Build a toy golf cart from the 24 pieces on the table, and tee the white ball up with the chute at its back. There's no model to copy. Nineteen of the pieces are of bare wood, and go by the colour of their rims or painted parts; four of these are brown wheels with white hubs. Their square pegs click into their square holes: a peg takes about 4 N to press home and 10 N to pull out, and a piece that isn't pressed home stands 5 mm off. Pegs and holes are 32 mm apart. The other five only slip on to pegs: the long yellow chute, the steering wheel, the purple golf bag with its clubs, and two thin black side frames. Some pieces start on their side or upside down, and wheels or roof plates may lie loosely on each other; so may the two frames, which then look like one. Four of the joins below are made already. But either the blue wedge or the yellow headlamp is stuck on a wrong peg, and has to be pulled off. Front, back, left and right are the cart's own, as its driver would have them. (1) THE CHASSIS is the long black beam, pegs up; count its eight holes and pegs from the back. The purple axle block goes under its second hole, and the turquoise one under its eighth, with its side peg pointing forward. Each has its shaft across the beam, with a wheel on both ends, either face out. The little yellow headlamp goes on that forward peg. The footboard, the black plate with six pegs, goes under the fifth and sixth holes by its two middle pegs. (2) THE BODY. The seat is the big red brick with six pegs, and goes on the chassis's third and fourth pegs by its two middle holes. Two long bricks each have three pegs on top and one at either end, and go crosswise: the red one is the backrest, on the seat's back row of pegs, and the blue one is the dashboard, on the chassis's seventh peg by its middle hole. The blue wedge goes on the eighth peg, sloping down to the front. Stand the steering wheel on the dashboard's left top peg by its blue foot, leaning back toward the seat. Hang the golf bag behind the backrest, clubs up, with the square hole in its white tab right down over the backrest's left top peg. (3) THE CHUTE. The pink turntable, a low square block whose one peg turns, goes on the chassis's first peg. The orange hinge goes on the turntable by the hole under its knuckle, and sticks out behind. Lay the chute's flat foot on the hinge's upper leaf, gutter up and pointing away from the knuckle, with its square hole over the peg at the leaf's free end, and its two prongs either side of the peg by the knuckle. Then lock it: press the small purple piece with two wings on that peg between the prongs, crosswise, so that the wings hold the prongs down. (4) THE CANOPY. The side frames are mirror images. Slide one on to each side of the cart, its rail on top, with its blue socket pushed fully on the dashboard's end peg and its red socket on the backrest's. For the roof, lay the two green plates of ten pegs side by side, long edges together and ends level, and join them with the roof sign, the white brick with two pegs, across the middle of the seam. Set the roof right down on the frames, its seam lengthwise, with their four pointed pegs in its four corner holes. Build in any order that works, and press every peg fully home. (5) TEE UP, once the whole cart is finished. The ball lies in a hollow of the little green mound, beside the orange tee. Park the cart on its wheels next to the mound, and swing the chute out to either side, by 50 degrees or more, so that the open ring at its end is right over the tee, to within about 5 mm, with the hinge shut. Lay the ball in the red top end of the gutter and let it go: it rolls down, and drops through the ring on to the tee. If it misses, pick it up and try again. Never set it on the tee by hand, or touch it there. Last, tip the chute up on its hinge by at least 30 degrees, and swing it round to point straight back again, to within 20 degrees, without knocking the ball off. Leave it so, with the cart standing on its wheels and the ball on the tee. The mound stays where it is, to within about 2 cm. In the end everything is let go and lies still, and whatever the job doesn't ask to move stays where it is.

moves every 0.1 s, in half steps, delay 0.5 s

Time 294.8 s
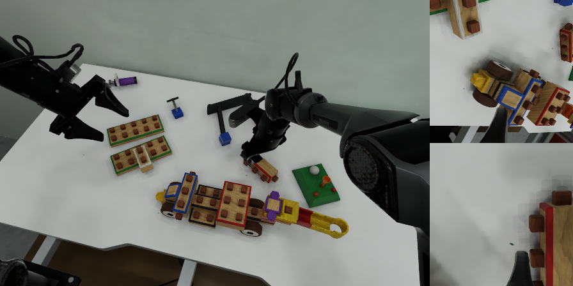C554 R527645342487599511575503566058 L449605334561579508573440533073

R494502509 L506498499
R494502509 L506496499
R494502509 L506498499
R495502507 L504498499
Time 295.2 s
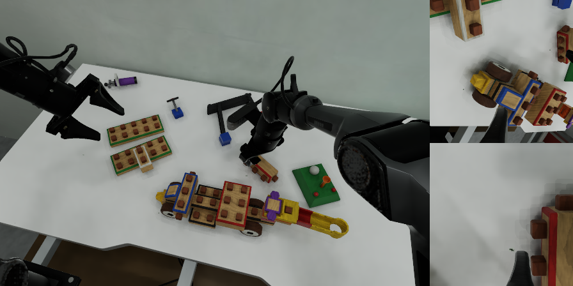C554 R527647343488599511574502567058 L447605335563578507571439534073

R497502505
hold
hold
hold
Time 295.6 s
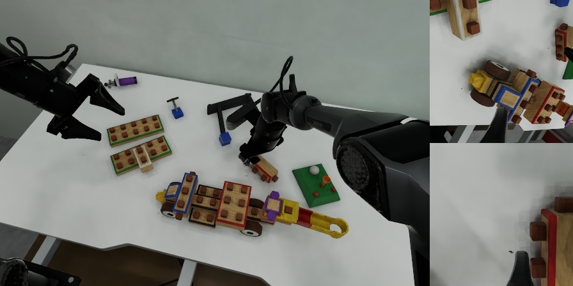C554 R526647343489599512574500567058 L448605334564577507571438534073

hold
R496514503
R495526503
R495532503
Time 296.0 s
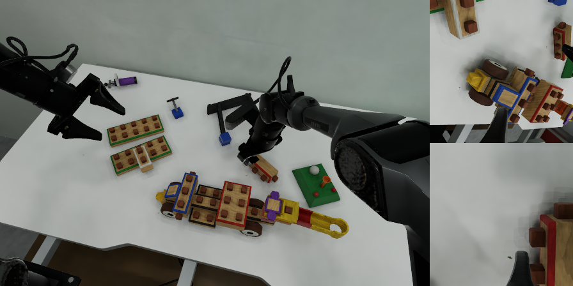C554 R526647344489599513574500567058 L448605334564576507570438534073

R496530503
R496522503
R497518505
R497516505
R496516503
R496516501
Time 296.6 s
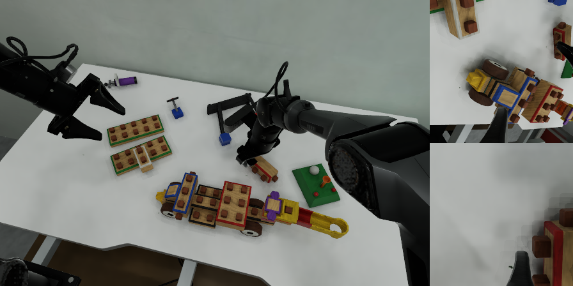C554 R525652344489599513574500567058 L448604334564576507570438534073

R496512501
R498508500
hold
hold
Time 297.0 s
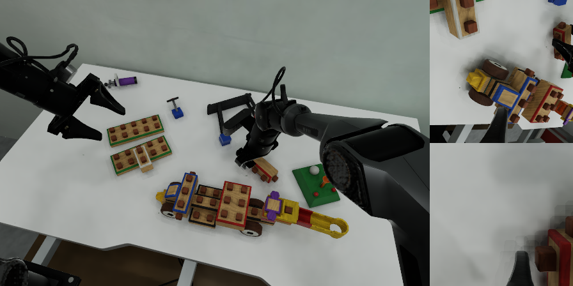C554 R525655345489599513574499567058 L448604334564576507570438534073

hold
hold
R500500500500500502460
R500500500500500502460
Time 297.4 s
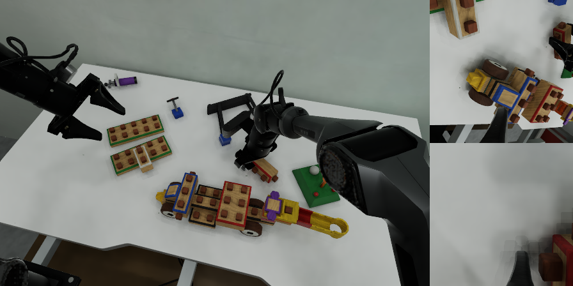C554 R525656345489599513574499567058 L448604334564576507570438534073

R500500500500500502460
R500500500500500502460
R500500500500500502460
R500500500500500502460
hold
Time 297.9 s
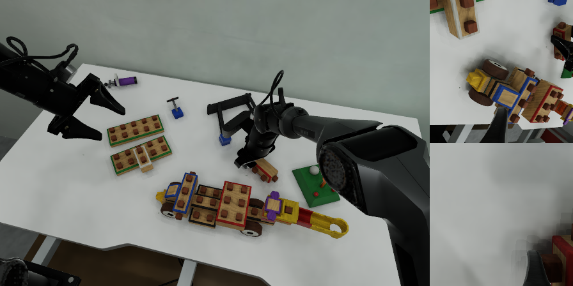C554 R525656345489599513574499567043 L448604334564576507570438534073

hold
hold
hold
R500472498 L500500500500498500473
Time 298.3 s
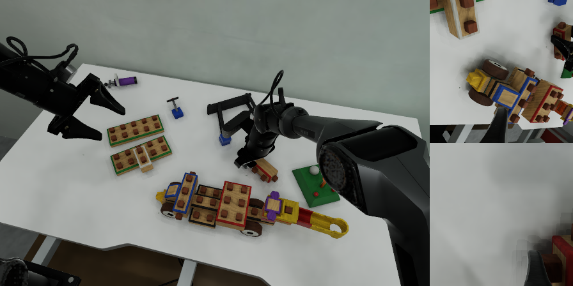C554 R524656345489598513573499568043 L448604334564576507570438534073

R499442496 L500500500500498500473
R499416494495508503490 L500500500500500500486
R499400494489514508490 L500500500
R498412490486516509490
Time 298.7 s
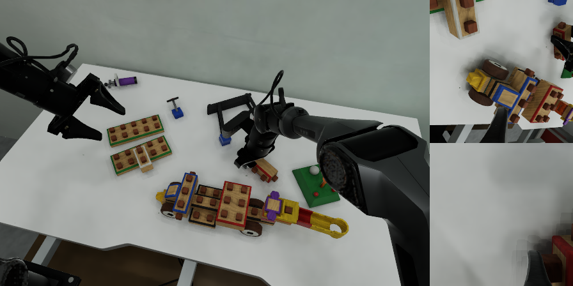C554 R524656345488598513573500568043 L448604334564576507570438534067

R498422492484524513490
R500428490481530518490
R500434488478534521490
R498438488478534523490
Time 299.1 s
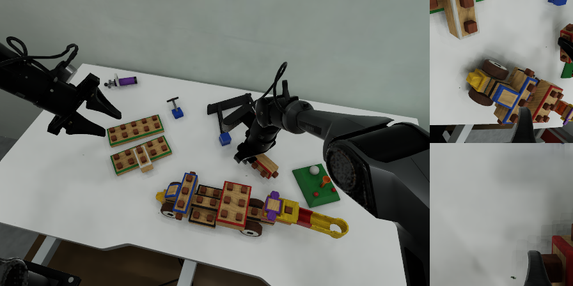C554 R523645345485598512576503565043 L448604334564576507570437534047

R498446488478534523490
R496450489478534523490
R495454487478534523490
R495456487478534523490
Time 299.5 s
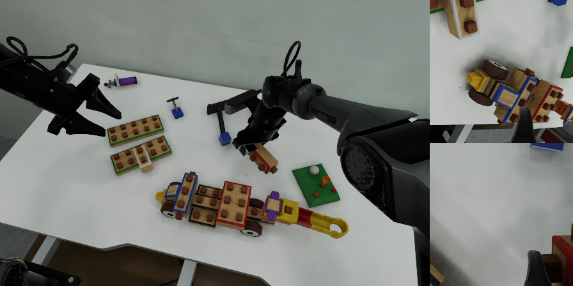C554 R522637344478597507584515553043 L448604334564576507570437534047

R495460487476534523490
R496466482474534524490
R496470480474534524490 L520484498500504500500
R496472480474534524490 L540468496498508502500
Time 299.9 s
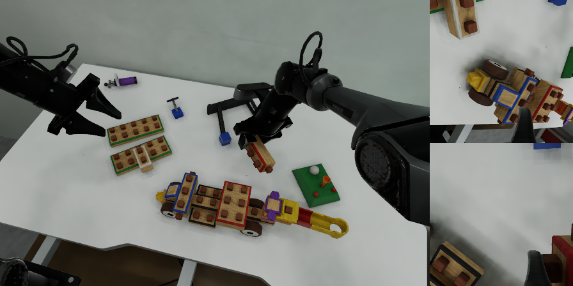C554 R521630342465594501590533530043 L448604334564576507570437534047

R494474481478530521490 L564464493498512502500
R494476483480526520490 L577466488498516502500
R497478484483522518490 L577476486496518503500
R498480488485522517490 L577484486497518505500
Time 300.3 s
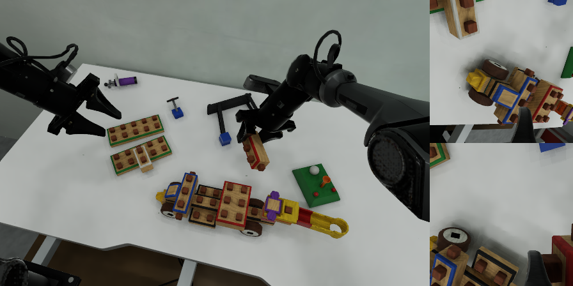C554 R519627341454589500589545509043 L448604335564576507571437533047

R498480490485522517490 L579492488497520505500
R498482492485522515490 L577498488497518505500
R498482492485522515490 L578504490497518505500
R496484491485522517490 L578506492497518505500
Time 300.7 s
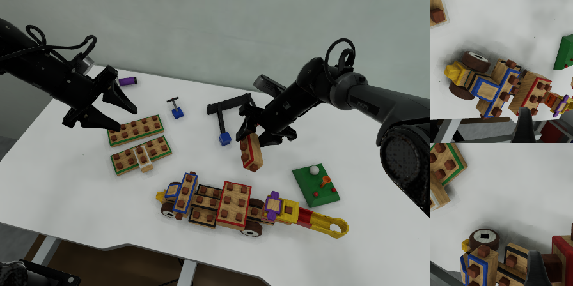C554 R518625338444583499582556487043 L462599334565576501573438528047

R496484491487522517490 L576508495499516506500
R496486493487522517490 L579512496499516506500
R496488493485524517490 L579514496499516506500
R496488493485522517490 L577516497499516504500
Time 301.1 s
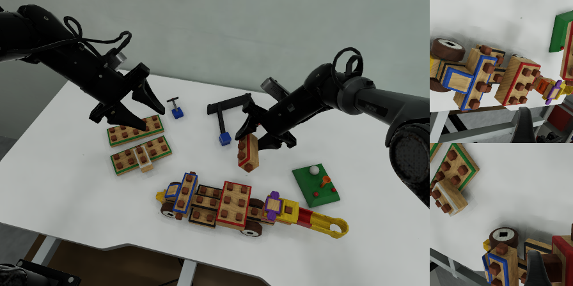C554 R517624337437578500574561471043 L476597331564576491576439521047

R496496493485522517490 L575524497499516504500
R496502493487520517490 L573530497501516504500
R496506493489520517490 L569530498501514504500
R497502495492512512490 L547524501503510504500
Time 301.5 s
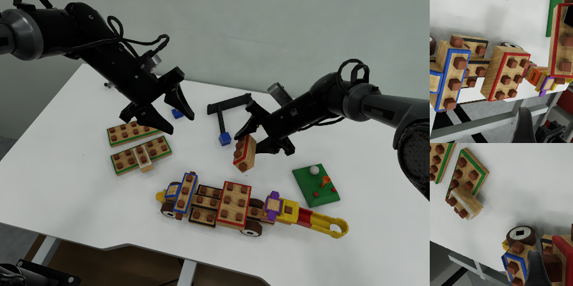C554 R516624336431572504564564457043 L490599330562577483579440515047

R499496496496504509490 L533526499503506504500
R499492496 L523530501
R501494496 L518532500
R501494494 L516530501
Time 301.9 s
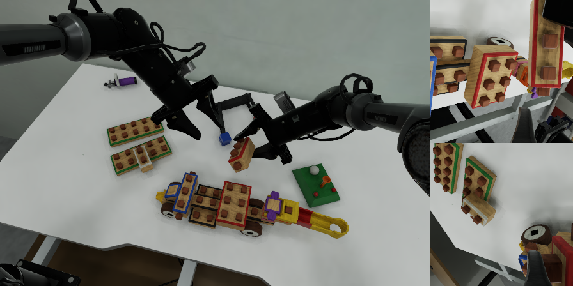C554 R515626335426567509552565444043 L502603328559577476580441509047

R500496492 L515526501
R498496492 L514522499
R498496492 L512520498
R499498496 L511520496500502502500
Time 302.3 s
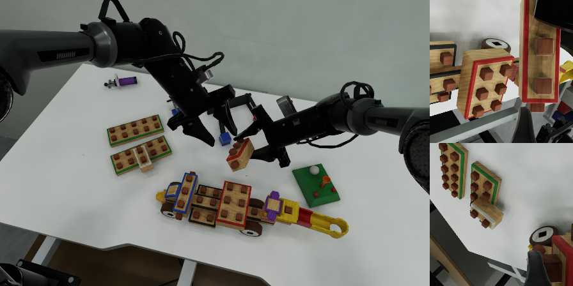C554 R515626336425566510550565443043 L506607328558577475581442507047

L511520496
L509518496
L508512498
L504506501
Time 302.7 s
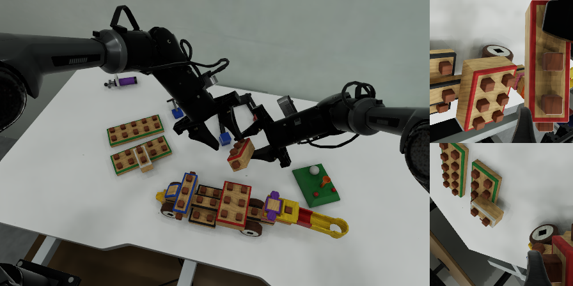C554 R515625335424565509549566443043 L508610328557578475581442507047

L502504502
L502504502
L502504502
hold
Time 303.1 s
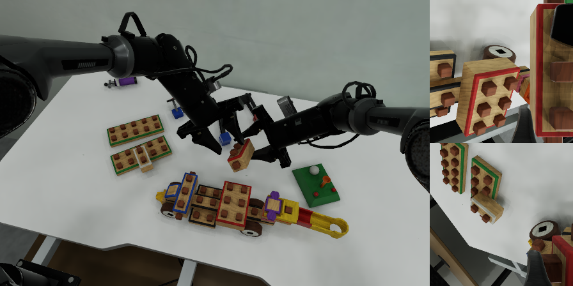C554 R515625335424565509549566443043 L509612327557578474582443507047

hold
hold
hold
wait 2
L509510496500502500500
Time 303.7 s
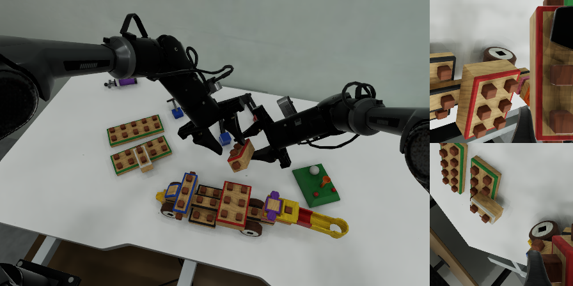C554 R515625335424565508549565443043 L510613327557578475582443507047

L517520492
L519522492
L517520494
L513516495
L509516496
L509516494
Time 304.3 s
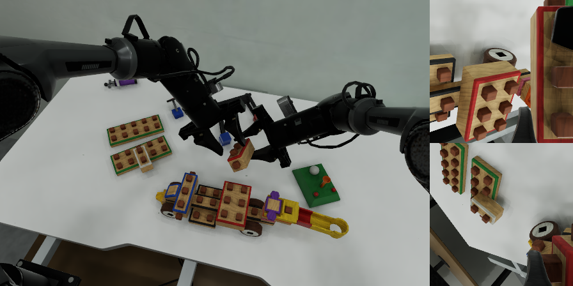C554 R515625335424565509549566443043 L511615326556579474582443505047

L509516494
L509516494
L505512495
L503506495
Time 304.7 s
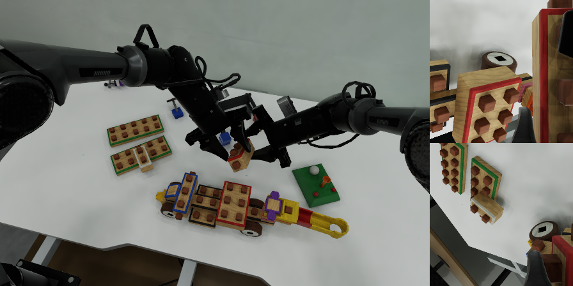C554 R515625335424565509549566443043 L513617326556579475582443505047

L499504496
hold
hold
hold
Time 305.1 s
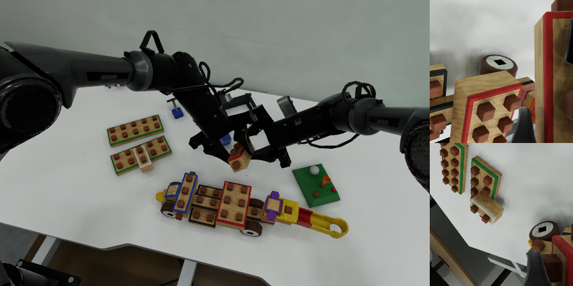C554 R515625335424565509549566443043 L515620325557579475582443505047

L500500498500500500460
L500500500500500500460
L500500500500500500469
L500500500500500500470
